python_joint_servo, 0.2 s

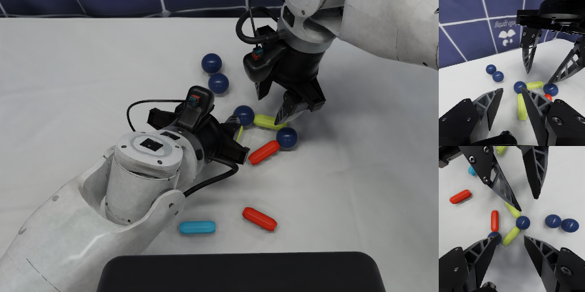R joints -5 -70 -19 -57 23 0 67, 487 -62 64, -13 23 -96, 86 51 0, 46. L joints 78 -63 -48 -106 -41 40 24, 467 20 64, 71 -36 -60, -45 -89 0, 34. Camera 4 3 854, 46 2 -89, 1 -100 -2
right.servo_j([-0.096, -1.227, -0.336, -0.991, 0.406, -0.004, 1.162])
right.gripper.move(0.046)
left.servo_j([1.358, -1.098, -0.829, -1.847, -0.712, 0.694, 0.419])
left.gripper.move(0.034)

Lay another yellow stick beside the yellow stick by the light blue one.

right.servo_j([-0.104, -1.262, -0.338, -0.964, 0.403, 0.005, 1.157])
right.gripper.move(0.047)
left.servo_j([1.380, -1.103, -0.824, -1.864, -0.708, 0.692, 0.443])
left.gripper.move(0.033)
